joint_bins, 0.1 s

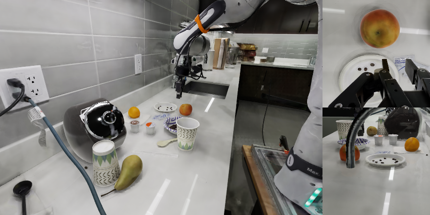R joints -42 16 3 -113 6 127 -37, 477 -355 109, 3 12 -99, 7 99 12, 33. Camera 359 491 401, 23 -89 -40, -96 -27 3

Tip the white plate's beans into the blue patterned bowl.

125 139 126 145 133 121 138 96
